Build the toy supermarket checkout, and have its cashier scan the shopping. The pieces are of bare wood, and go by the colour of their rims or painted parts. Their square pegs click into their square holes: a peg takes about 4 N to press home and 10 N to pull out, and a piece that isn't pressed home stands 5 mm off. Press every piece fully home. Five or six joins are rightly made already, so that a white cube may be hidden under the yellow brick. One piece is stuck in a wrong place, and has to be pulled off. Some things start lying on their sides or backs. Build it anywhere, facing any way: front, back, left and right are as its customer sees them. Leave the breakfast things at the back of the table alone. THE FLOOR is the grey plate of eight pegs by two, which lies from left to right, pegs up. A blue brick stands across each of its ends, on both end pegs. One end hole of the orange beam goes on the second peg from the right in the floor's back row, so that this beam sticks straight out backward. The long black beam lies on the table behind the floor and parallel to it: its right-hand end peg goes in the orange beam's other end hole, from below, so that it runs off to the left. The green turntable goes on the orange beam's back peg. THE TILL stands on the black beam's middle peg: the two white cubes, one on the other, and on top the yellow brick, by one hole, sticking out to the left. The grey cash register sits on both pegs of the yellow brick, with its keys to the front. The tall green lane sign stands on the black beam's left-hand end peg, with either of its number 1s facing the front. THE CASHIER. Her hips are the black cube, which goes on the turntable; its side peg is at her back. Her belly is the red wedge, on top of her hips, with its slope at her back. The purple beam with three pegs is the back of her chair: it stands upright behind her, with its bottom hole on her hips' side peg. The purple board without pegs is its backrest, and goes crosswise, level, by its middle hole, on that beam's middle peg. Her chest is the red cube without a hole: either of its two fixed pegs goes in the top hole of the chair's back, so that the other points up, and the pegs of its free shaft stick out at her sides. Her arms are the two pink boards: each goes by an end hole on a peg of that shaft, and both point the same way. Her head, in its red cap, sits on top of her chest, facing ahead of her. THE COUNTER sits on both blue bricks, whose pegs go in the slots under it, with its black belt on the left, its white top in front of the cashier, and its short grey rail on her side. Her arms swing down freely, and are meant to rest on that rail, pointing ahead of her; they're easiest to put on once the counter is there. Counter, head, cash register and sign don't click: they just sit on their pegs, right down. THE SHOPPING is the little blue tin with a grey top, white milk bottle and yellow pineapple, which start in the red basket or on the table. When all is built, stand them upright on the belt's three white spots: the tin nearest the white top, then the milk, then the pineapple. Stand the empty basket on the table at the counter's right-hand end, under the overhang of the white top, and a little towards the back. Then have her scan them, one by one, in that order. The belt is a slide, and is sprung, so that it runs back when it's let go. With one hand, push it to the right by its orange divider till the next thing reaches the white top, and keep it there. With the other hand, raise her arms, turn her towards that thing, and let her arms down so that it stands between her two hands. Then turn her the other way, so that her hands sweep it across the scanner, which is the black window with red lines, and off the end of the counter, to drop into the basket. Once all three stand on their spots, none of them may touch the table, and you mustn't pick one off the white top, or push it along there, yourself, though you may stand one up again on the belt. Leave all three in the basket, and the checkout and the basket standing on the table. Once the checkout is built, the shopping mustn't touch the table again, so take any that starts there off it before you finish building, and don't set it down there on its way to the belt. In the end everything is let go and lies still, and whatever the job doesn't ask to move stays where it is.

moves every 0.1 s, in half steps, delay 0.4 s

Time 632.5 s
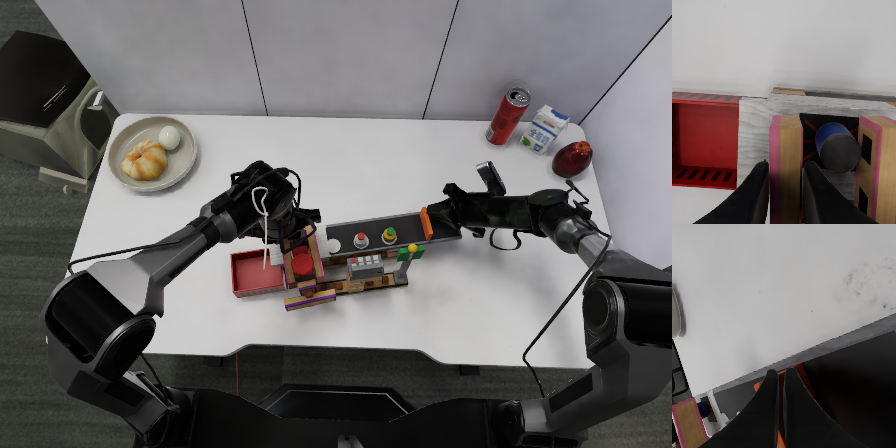C565 R543686345431564533557577470000 L473681330497599512597500525016

L481504481496462498500
L481504481496464498500
L483502479496464498500
L485502477496462498500
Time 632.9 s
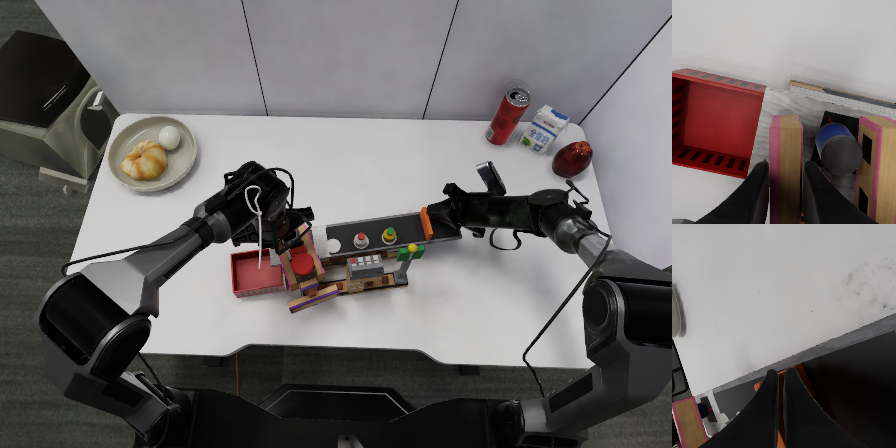C565 R543686345431564533557577470000 L470682328496600509591500541016

L485502477496462498500
L485502477496462498500
L486500475496462496500
L489500477498466496500
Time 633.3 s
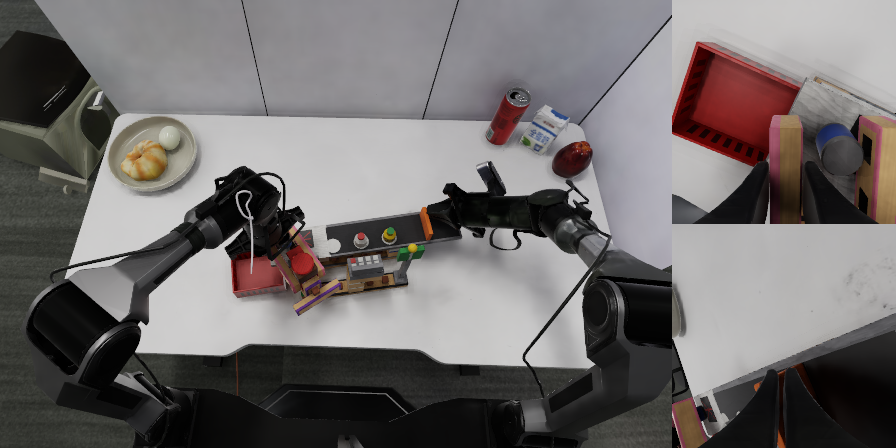C565 R543686345431564533557577470000 L467682325495600507583500556016

L491500481498470496500
L495500480498472498500
L497502478498472496500
L499502478498472496500
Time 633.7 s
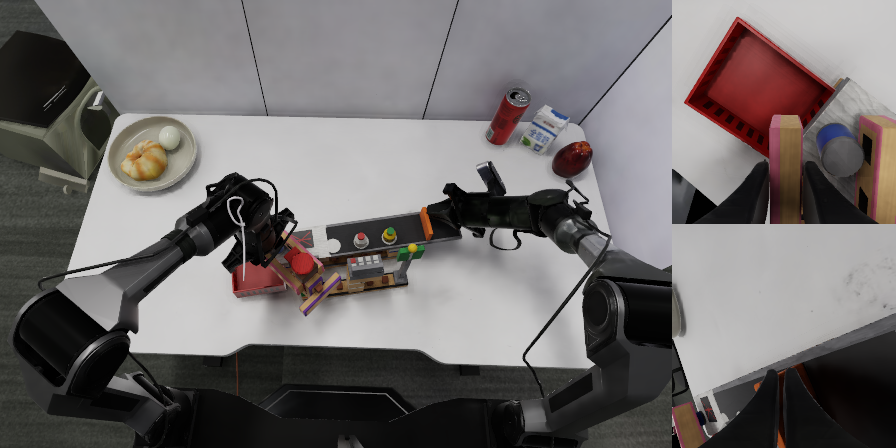C565 R543686345431564533557577470000 L464683322495600504569500572016

L499502478498470496500
L501500476498470496500
L501500476498470496500
L501500486500480498500
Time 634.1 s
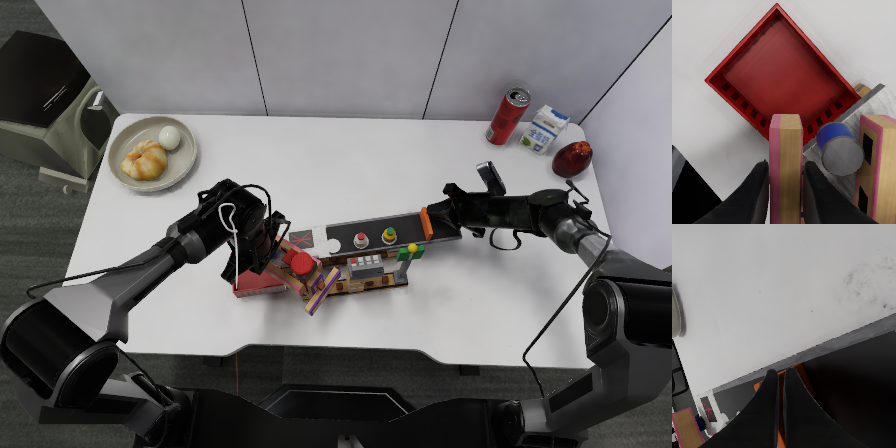C565 R543686345431564533557577470000 L462682318496600502554500584016

L503502486500484498500
L503502486500482498500
L503502486500482498500
L505502484500480498500
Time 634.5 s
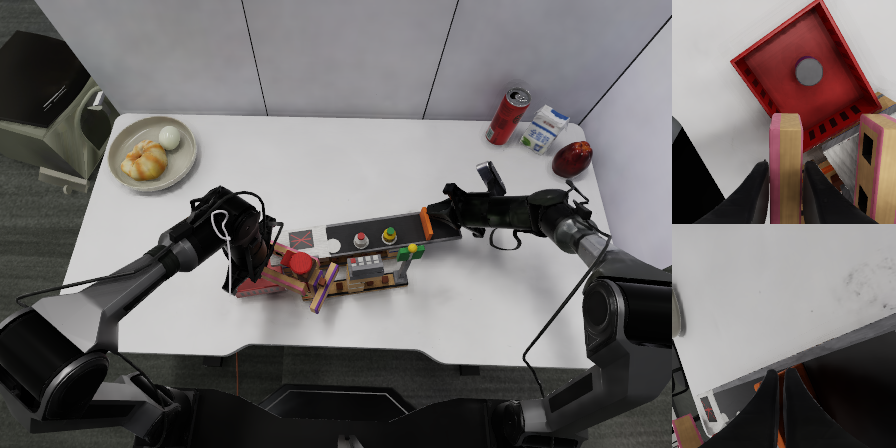C565 R543686345431564533557577470000 L461682314497600501538500592016

L505502484500480498500
L505502484500482498500
L503504490500488498500
L504504496
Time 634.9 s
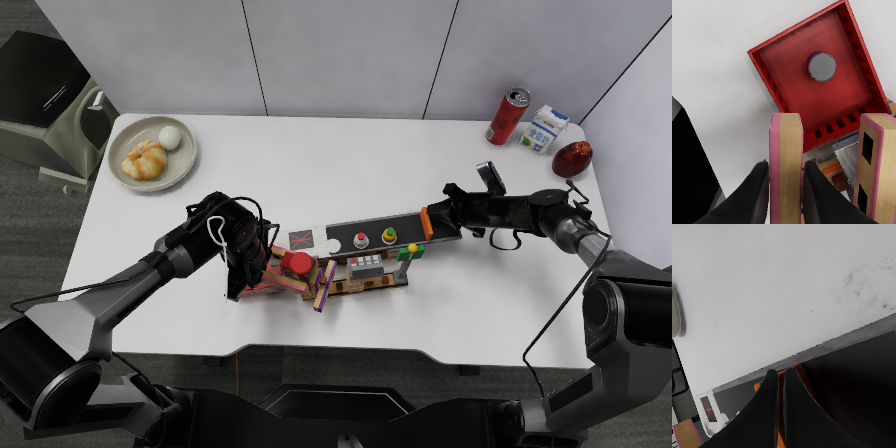C565 R543686345431564533557577470000 L461682312498600500529500596016

L504504498
L504502498
L502502498
L502502498
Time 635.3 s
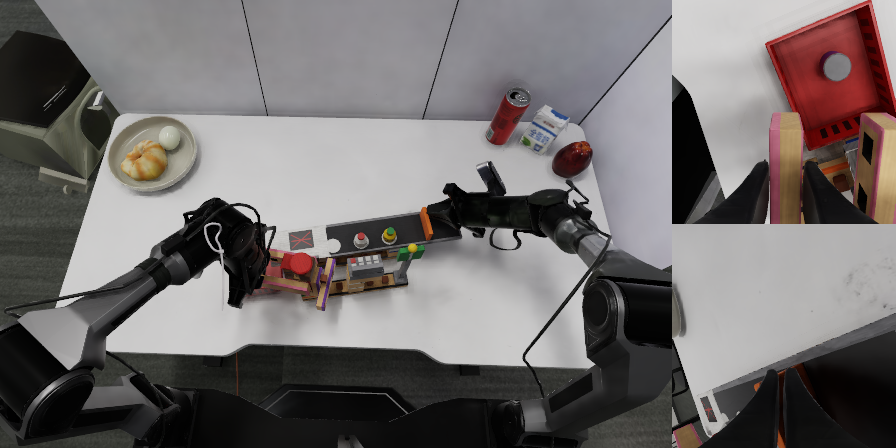C565 R543686345431564533557577470000 L461682310499600500520500598016

L502502500
L502502500
hold
hold
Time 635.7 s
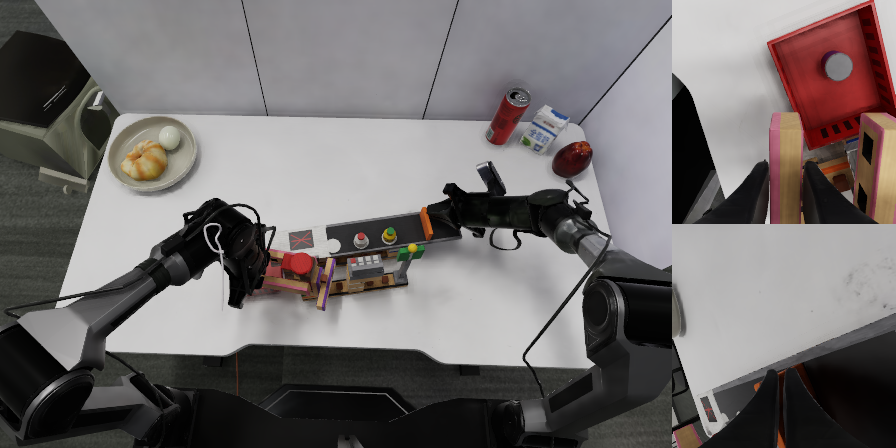C565 R543686345431564533557577470000 L461682310499600500519500598016

R496502500 L499502510498516502500
R490502499 L497500520496530502500
R484502497 L498500530498540504500
R480502497 L500500534498544506500
R476502499 L502500534500544506500
R472502500 L504502534500546506500
R470500500 L504502534502546506500
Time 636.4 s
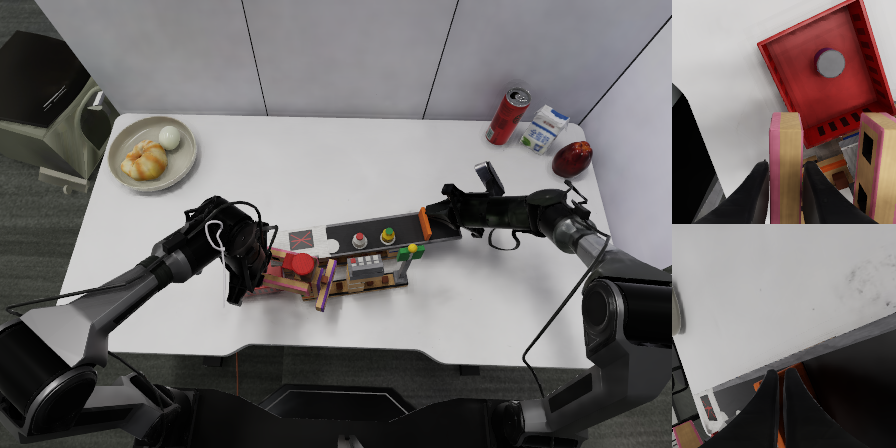C565 R542686344430564533557577471000 L462682312499600500527500596016

R468500500 L506502534502546506500
R470500500 L510502533502546506500
R470500500 L514500531502546506500
R474500500 L516496531502546506500
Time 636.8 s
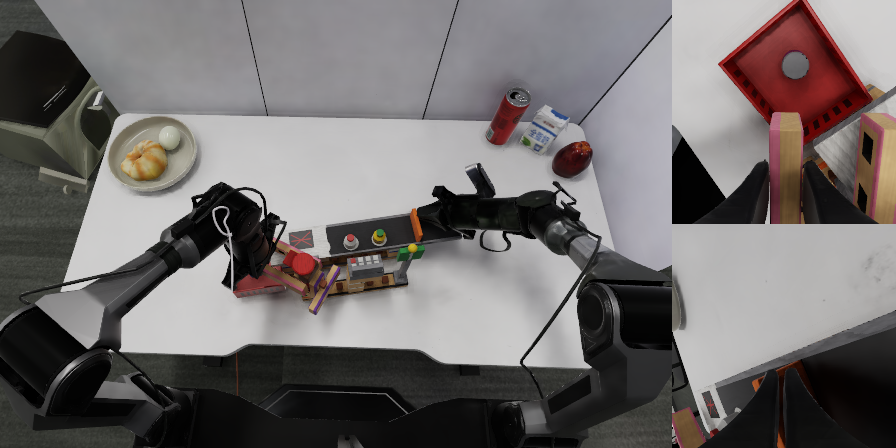C565 R537686343430564532557577471000 L463682317498600502549500587016

R478500501 L518494529504546508500
R484500501 L520490527506546508500
R490500503502502502500 L522488527508546507500
R496500502 L524488525508546507500
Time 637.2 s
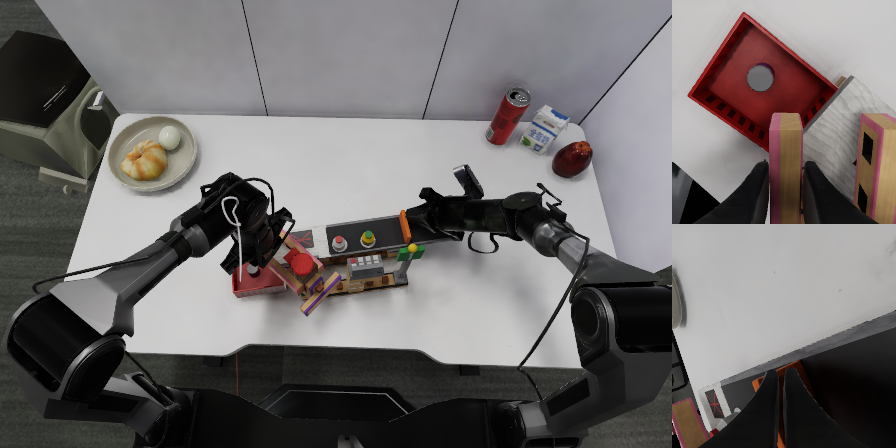C565 R532686342430564532557577471000 L464681322497600504569499572016

L526486524508546507500
R500500504 L527484522510548505500
R500500504 L529484520510548503500
R500500504 L531482518510548503500
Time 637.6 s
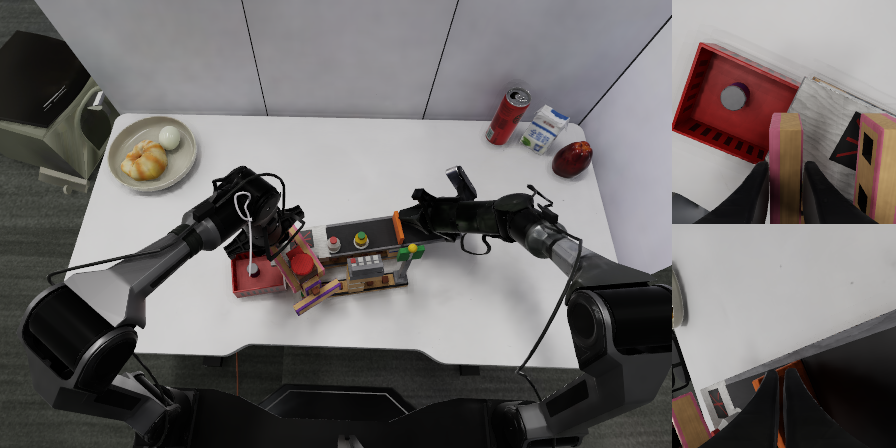C565 R529686342430564532557577471000 L468680326495599509584499554016

R502502504 L531484516510548503500
R502502504 L533484514510548503500
L533484512512548503500
L535490512510548501500
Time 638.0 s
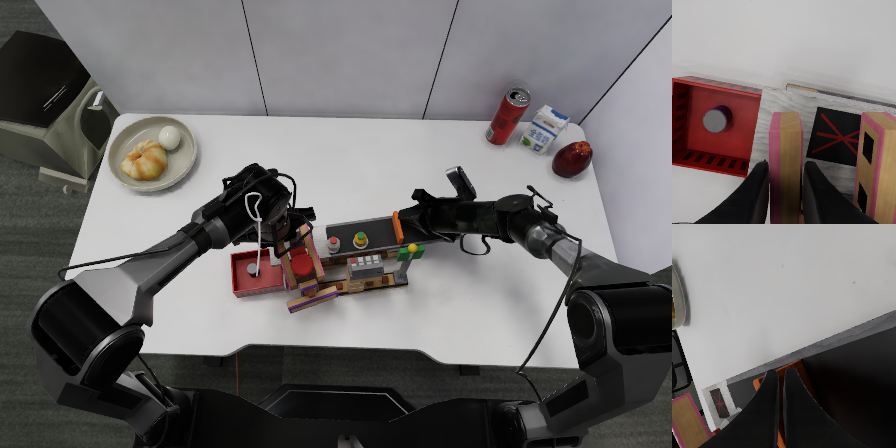C565 R529686342430563533556577471000 L472678328495599515595500533016

L535494510508548500500
L537496510506548500500
L537498508504548500500
L536498506504548500500
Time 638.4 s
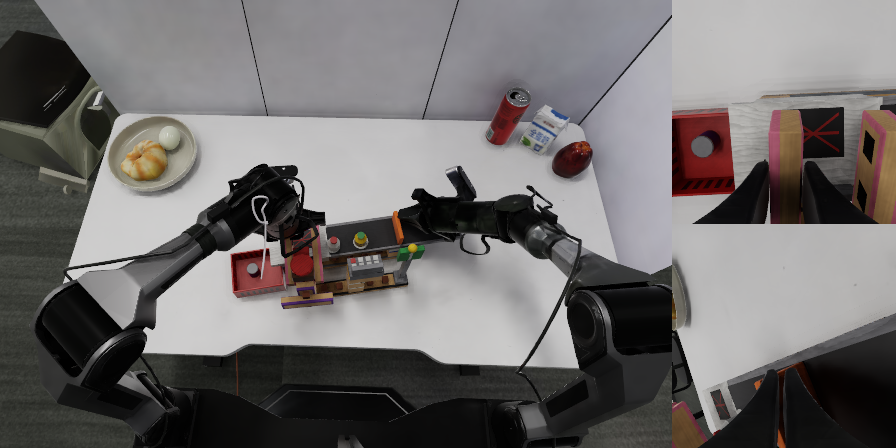C565 R529686342430563533556578472000 L476676330499598521600499509016

L536498504504548500500
L528500502504534500500
L526500502504530500500
L524502501504530500500
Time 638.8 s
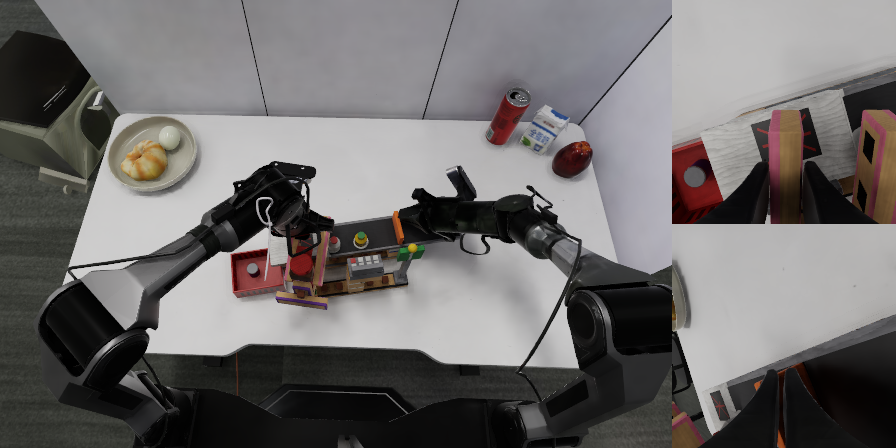C565 R529686342430563533556577472000 L480676331504597524599499487016

L526502500502530500500
L526502500502530498500
L524502499502530498500
L526504498502530498500
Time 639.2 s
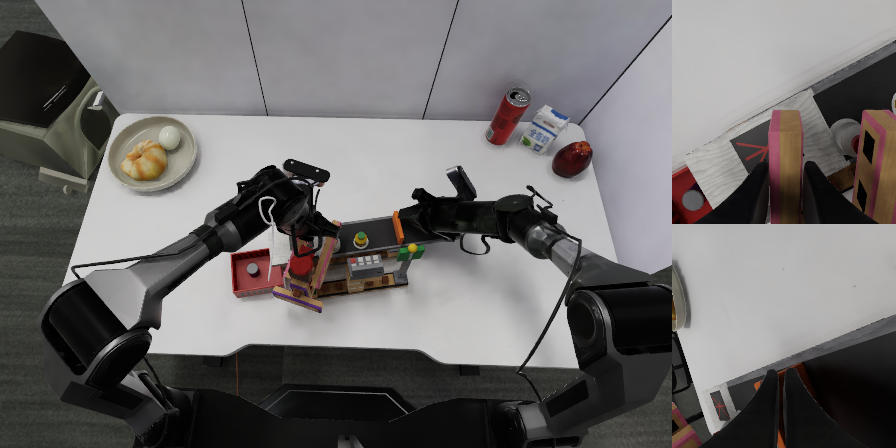C565 R529686342430563533556577472000 L485675331510597524594499466016

L522504499502524500500
L516504499502516500500
L512504501500510500500
L508504502500506500500
